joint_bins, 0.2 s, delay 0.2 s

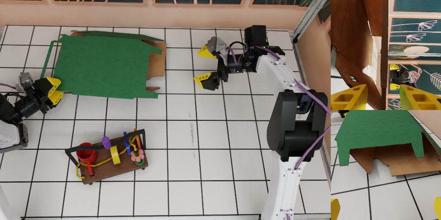R joints 2 135 108 -40 -66 -63, 512 -161 125, 18 91 -38, 98 -20 -1, 92. L joints 15 133 51 81 64 -90, 465 280 82, 67 -75 -1, 2 1 100, 33. Camera 1 -4 859, 44 -5 -90, -3 -100 5

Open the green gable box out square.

128 128 128 128 128 128 255 127 128 128 127 128 128 80
